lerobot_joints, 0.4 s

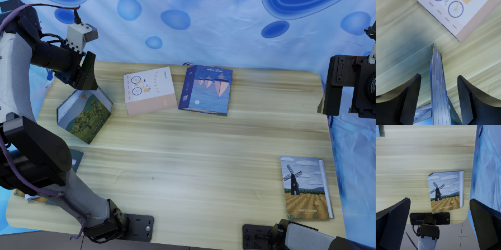R joints -12 85 111 -88 -4 -10, 270 -280 308, 47 -2 -88, -3 -100 1, 87. L joints 23 112 111 -76 26 52, 385 339 179, 35 -33 -88, -55 -83 9, 54. Camera 53 0 723, 36 7 -93, 8 -100 -4
{"right_j1.pos": -12.1, "right_j2.pos": 85.1, "right_j3.pos": 110.7, "right_j4.pos": -88.0, "right_j5.pos": -4.4, "right_j6.pos": -9.6, "right_grip.pos": 100, "left_j1.pos": 23.0, "left_j2.pos": 112.3, "left_j3.pos": 111.0, "left_j4.pos": -76.1, "left_j5.pos": 26.3, "left_j6.pos": 52.1, "left_grip.pos": 62}

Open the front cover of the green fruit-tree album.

{"right_j1.pos": -12.1, "right_j2.pos": 85.1, "right_j3.pos": 110.7, "right_j4.pos": -88.0, "right_j5.pos": -4.4, "right_j6.pos": -9.6, "right_grip.pos": 100, "left_j1.pos": 21.3, "left_j2.pos": 110.9, "left_j3.pos": 105.3, "left_j4.pos": -68.1, "left_j5.pos": 25.2, "left_j6.pos": 48.9, "left_grip.pos": 62}
